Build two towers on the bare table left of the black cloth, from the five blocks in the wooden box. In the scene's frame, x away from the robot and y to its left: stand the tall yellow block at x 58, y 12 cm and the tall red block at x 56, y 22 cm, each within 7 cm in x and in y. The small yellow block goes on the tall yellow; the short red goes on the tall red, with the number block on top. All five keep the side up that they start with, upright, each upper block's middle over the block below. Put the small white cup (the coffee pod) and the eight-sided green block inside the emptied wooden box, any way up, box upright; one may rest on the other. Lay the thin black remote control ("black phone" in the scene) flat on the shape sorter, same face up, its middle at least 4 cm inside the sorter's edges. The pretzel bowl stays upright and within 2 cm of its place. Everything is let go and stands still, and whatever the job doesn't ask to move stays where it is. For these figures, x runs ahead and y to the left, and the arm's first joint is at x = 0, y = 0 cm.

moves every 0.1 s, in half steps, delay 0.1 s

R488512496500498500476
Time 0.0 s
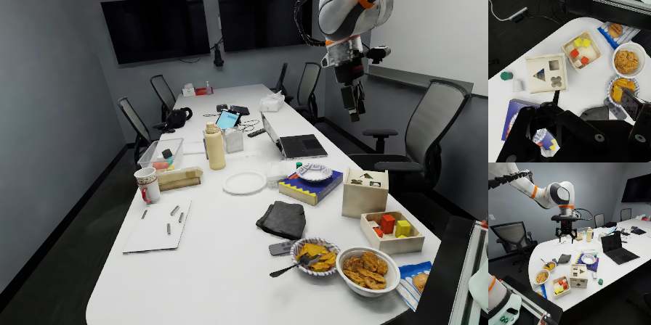C525 R581565437522596482445497417087e614463345

R475522490501496502476
R443552478503490503480
R416578469504486505490
R391602457505478509500
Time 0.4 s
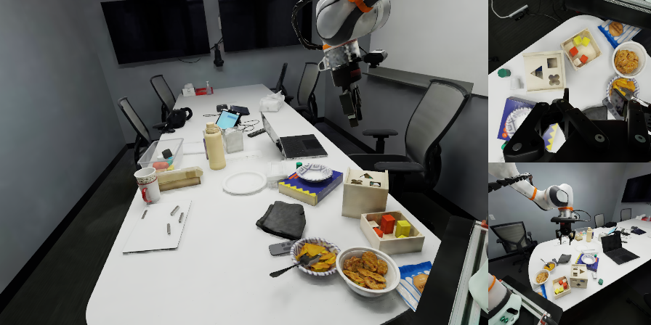C525 R578568436522596483448497415064e612463346

R377616449506474511500
R372622446507468512500
R372624446507466514500
R373622448506462517500
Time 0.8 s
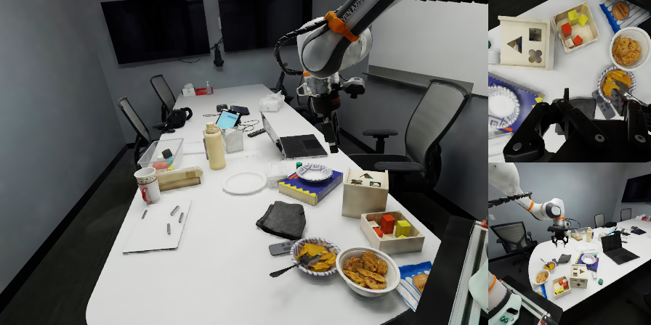C525 R560585429520597490462498408064e606464349

R373622450505458519500
R374622452505456519500
R374622452502454518500
R377628453502456518500
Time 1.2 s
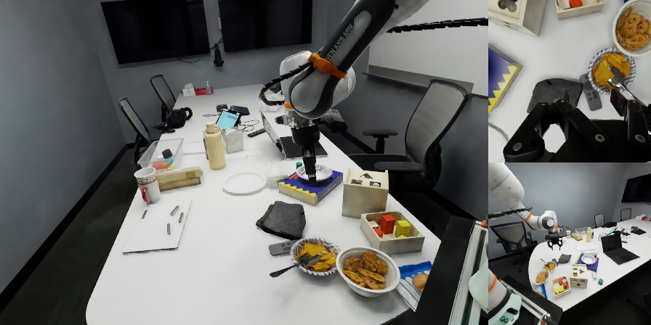C525 R540603421513599497482499402064e597467354

R380634456500458517500
R390644461499462515500
R397650469498466513500
R415648484498474511500
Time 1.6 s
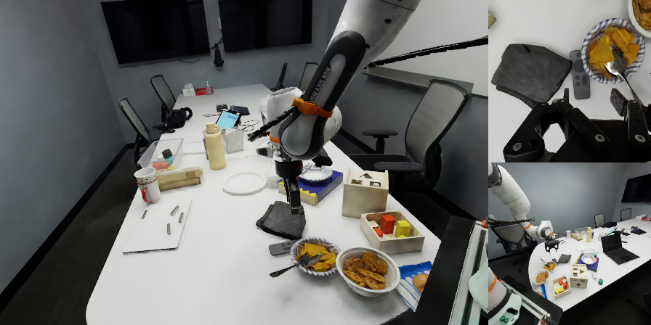C525 R524623413505600500503500400064e583474361

R431644493499480509500
R455620504498488507500
R469596509499494504500
R478558510
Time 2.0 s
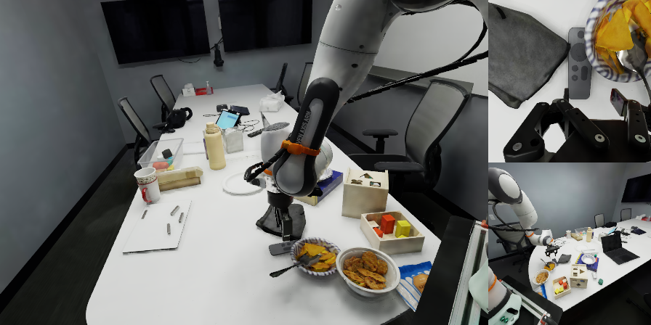C525 R517643410502600499513499401064e571486369

R481528511
R484506510
R486498509
R489496506
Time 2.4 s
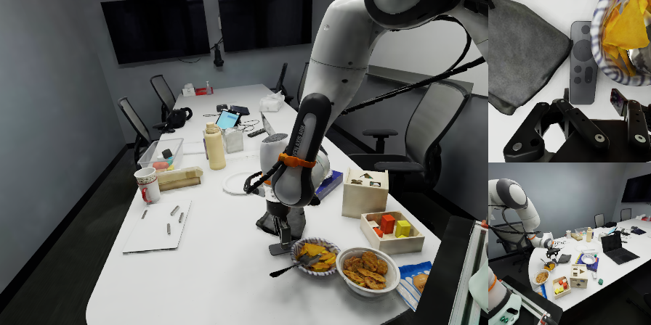C525 R515649410502600499513499401064e568491372

R491498505
R492498503
R492498503
R492498503
R492498503
R492498503
R492498503
R494498502
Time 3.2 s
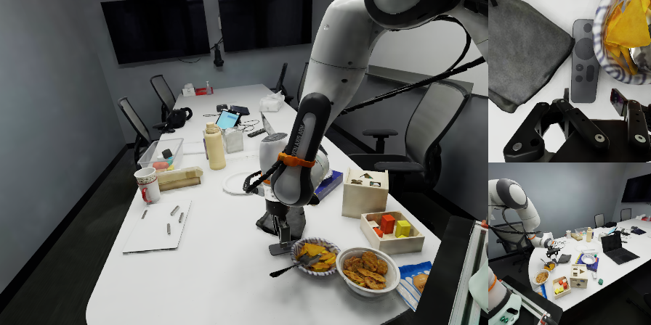C525 R515648411501600500513499401064e568491372

R496500501
hold
hold
hold
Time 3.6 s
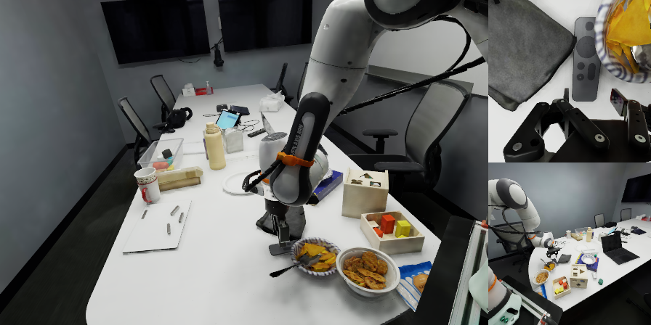C525 R514648411501600500514500401064e567491372

R498504494
R495508491497500497500
R494512489496502495500
R491514488495502493500
R497512491495502493500
R500508494495502493500
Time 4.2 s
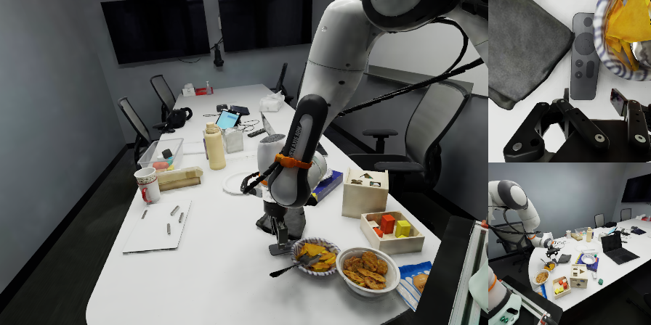C525 R513649410501600499514499401064e567492372

R494500502499504498500
R486494509503504501500
R488494509
R493496505
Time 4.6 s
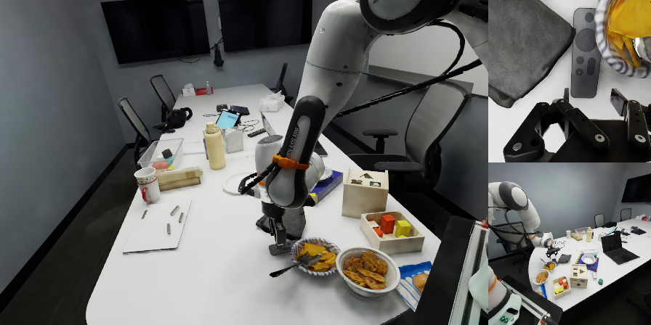C525 R511649410501600499514499401064e566492372

hold
hold
hold
hold
hold
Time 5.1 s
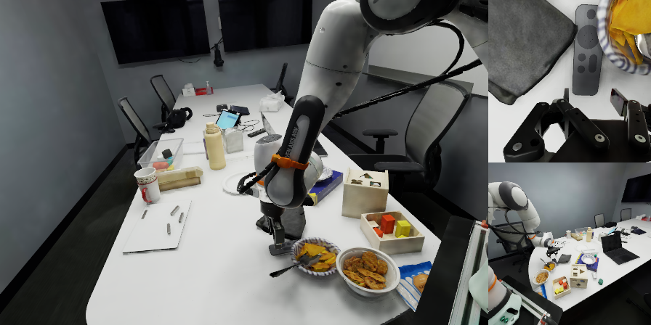C525 R510649411500600499514499401064e566492372

hold
hold
R503500503
R503500503
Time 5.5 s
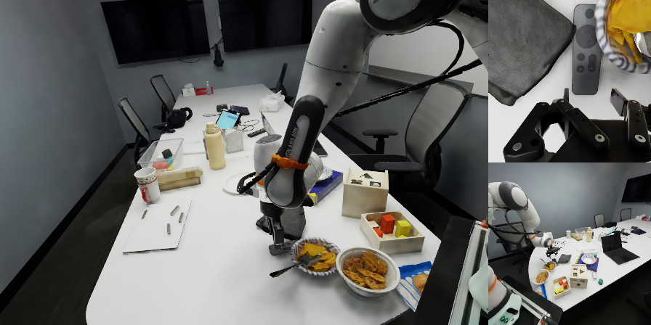C525 R510649410501600499512499401064e566492372

hold
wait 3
R498510501
R498520501
R494538502
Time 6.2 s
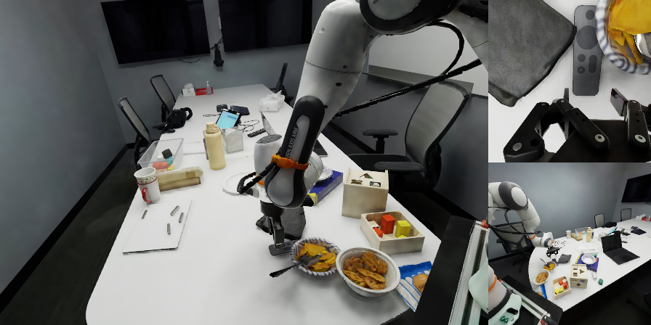C525 R511649411501600500512499401064e565493372

R491552503
R489554506
R489550506
R492534507
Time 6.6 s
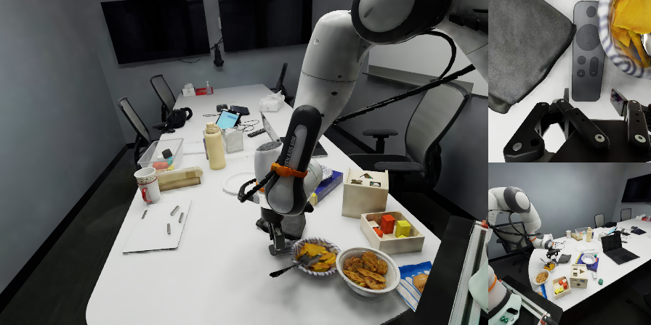C525 R511655410501600499513499401064e563496373

R492518507
R492506507501500502460
R493502505501500502460
R495500504501500502460
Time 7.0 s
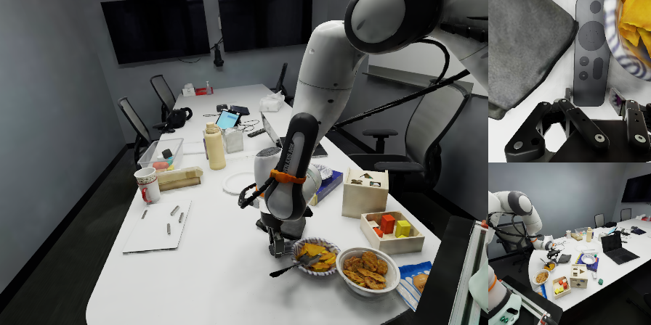C525 R510658411501600499513499401055e561499375

R495502504501500502460
R497502503501500502460
R497502503501500502460
R497502503501500502460
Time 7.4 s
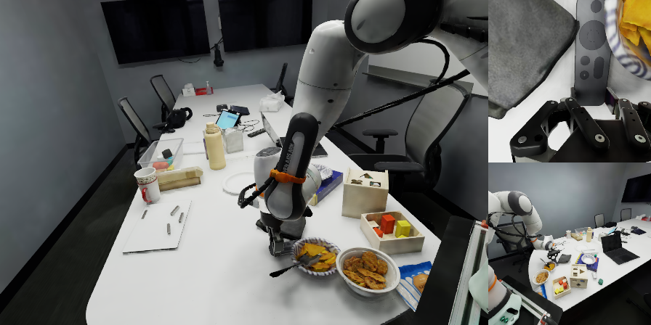C525 R510658411501600499513499401046e561499375

R497502503
R497502503
R496502501
hold
hold
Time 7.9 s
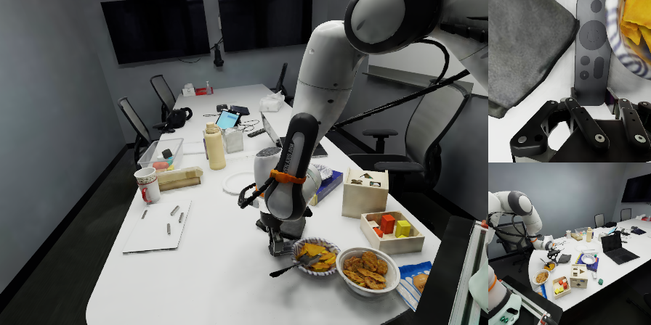C525 R510658411501600500513500401046e561499374

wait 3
R504502499497500499490
R509502495497500497490
R499500492
R488498491
R464492490
R441488485
R427484482496500495490
R423482481496500495490
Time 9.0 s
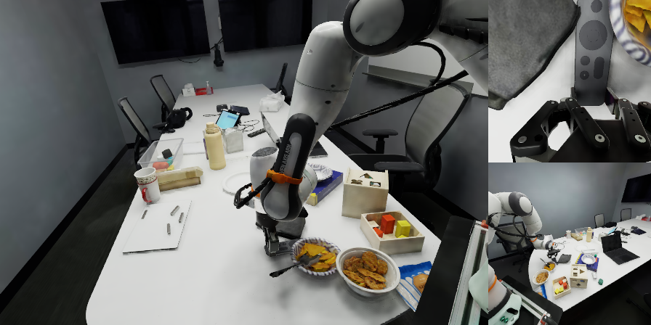C525 R505657411500600500513500401046e560500374

R434480483496500495490
R448482487496500495490
R470454488496500495490
R485428488
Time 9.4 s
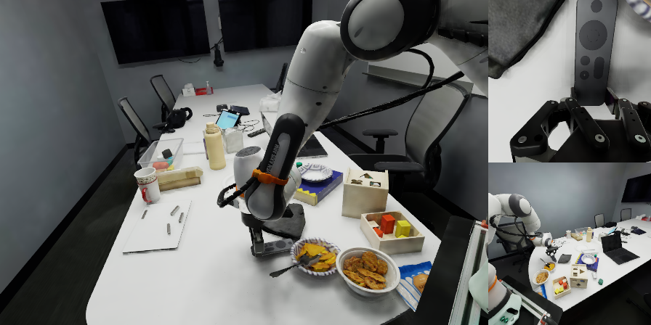C525 R495655409500600500513500401046e558501371

R496412489496500495490
R506400487496500495490
R511418483496500495490
R518442479496500495490
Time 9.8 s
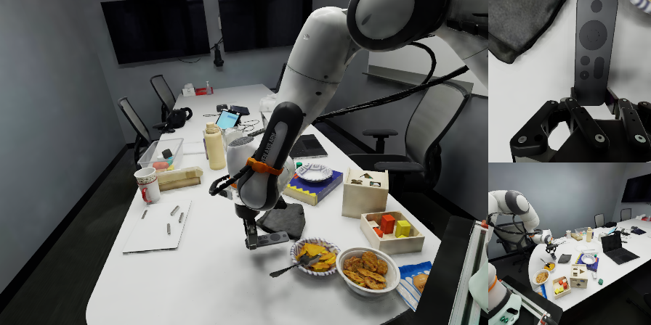C525 R491647410500600501513501401046e559498370

R521464475495500493490
R523478475495500493490
R519482476495500493490
R518480479496500495490
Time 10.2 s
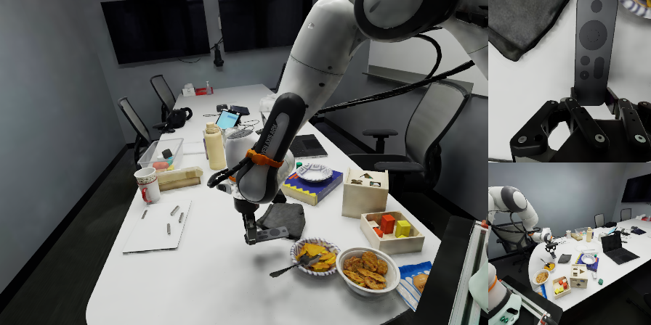C525 R492643410500600501513501401046e561495369

R516480479496500495490
R516480479496500495490
R516480479496500495490
R514478480496500495490
R514478480496500495490
R513480483
